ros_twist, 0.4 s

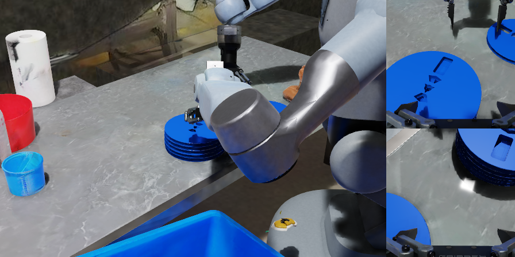R 323 -353 49, -3 41 -91, 100 7 0, 103. L 348 -134 98, 8 -72 -69, -99 -11 -1, 103. Camera 251 1018 742, 11 -86 -50, -99 -13 0

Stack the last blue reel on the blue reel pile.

right_twist: {linear: {x: -0.064, y: -0.085, z: -0.008}, angular: {x: -0.04, y: -0.01, z: 0.20}}
right_gripper: {position: 0.103}
left_twist: {linear: {x: -0.079, y: -0.084, z: 0.000}, angular: {x: -0.04, y: 0.00, z: -0.05}}
left_gripper: {position: 0.103}
